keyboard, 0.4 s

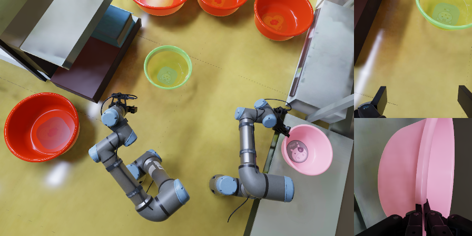R 765 1378 282, 72 47 -51, 38 -88 -27, 4. L -243 1245 420, 5 87 49, 99 1 -12, 87. Camera 1676, 4 96 27, 100 -4 0

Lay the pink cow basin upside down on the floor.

R> a74 r56 w16 i8 q3 j12 x4
